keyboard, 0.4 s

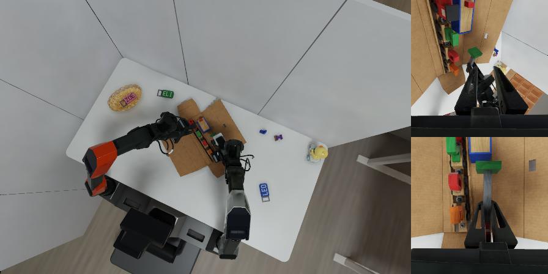R 61 1037 178, -29 76 58, 88 -3 48, 10. L -56 944 230, 72 65 23, 49 -71 50, 24. Camera 1103, 0 98 20, 100 0 0

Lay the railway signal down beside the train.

R> a1 f10 s2 k2 j1 x10
